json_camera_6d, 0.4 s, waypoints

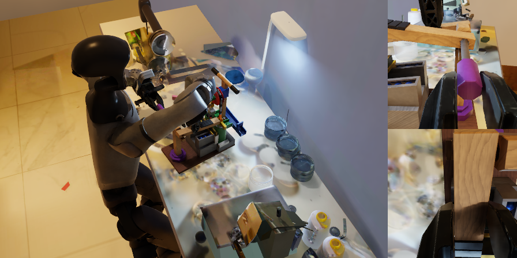R -5 -1 1176, -6 71 70, -53 -61 58, 22. L -111 -70 1240, 52 64 -56, -86 36 -37, 16. Camera 1028, 0 -67 -75
{"right": {"position": [-0.005, -0.001, 1.176], "rotation": [-0.843, 0.341, -0.416, -0.535, -0.613, 0.582], "gripper": 0.022}, "left": {"position": [-0.111, -0.070, 1.240], "rotation": [0.031, -0.673, -0.739, -0.856, 0.364, -0.368], "gripper": 0.016}}

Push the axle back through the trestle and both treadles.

{"right": {"position": [-0.005, -0.001, 1.176], "rotation": [-0.843, 0.341, -0.415, -0.535, -0.612, 0.582], "gripper": 0.019}, "left": {"position": [-0.108, -0.073, 1.234], "rotation": [0.005, -0.681, -0.732, -0.857, 0.374, -0.355], "gripper": 0.012}}
